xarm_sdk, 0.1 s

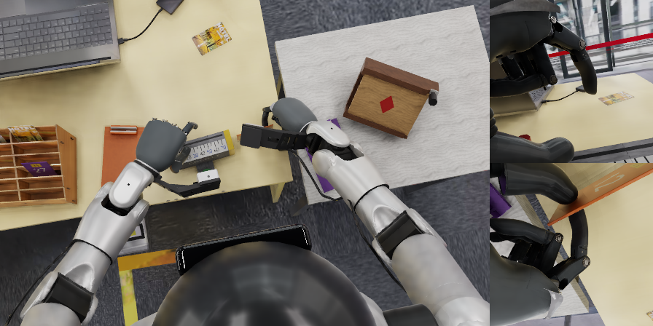R 420 -126 38, -3 50 -87, 100 7 1, 0, tips 49 122 88, 41 127 115, 16 103 60, 2 115 66, -20 114 63. L 416 42 114, 38 -34 -86, -70 51 -51, 46, tips 57 -102 112, 46 -160 112, 21 -111 51, 1 -118 56, -19 -119 55. Camera 153 -28 1260, 16 -3 -99, -19 -98 0
right.set_servo_cartesian([419.8, -126.4, 37.7, 179.6, -29.9, 94.5])
right.set_gripper_position(1)
right.move_thumb(49.1, 121.5, 88.4)
right.move_index(40.8, 126.6, 114.6)
right.move_middle(15.8, 103.5, 60.2)
right.move_ring(1.6, 115.2, 65.9)
right.move_little(-19.9, 114.0, 63.2)
left.set_servo_cartesian([415.6, 42.5, 114.3, -149.5, -2.2, -127.5])
left.set_gripper_position(412)
left.move_thumb(57.3, -101.8, 111.8)
left.move_index(46.1, -160.5, 112.4)
left.move_middle(20.8, -110.6, 50.6)
left.move_ring(1.3, -118.4, 56.4)
left.move_little(-19.4, -119.2, 54.5)

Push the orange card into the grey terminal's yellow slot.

right.set_servo_cartesian([419.9, -126.3, 37.7, 179.5, -29.8, 94.5])
right.set_gripper_position(0)
right.move_thumb(49.0, 121.5, 88.6)
right.move_ring(1.6, 115.3, 65.8)
left.set_servo_cartesian([415.6, 42.6, 111.6, -149.5, -2.2, -127.4])
left.set_gripper_position(450)
left.move_thumb(57.3, -101.9, 111.7)
left.move_index(46.1, -160.4, 112.4)
